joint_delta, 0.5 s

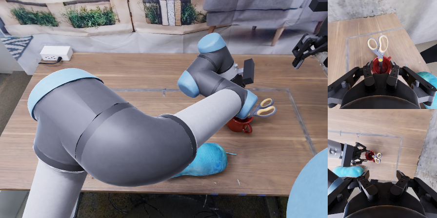R joints -206 -81 79 -88 -90 -31, 559 -370 364, 0 0 -100, 9 -100 0, 85. L joints -220 -51 79 -135 -122 60, 587 -250 146, -16 -56 -81, -96 26 1, 55. Camera 91 47 795, 58 0 -81, 1 -100 0

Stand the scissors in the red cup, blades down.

R500500500500500500501 L514464481558496516529
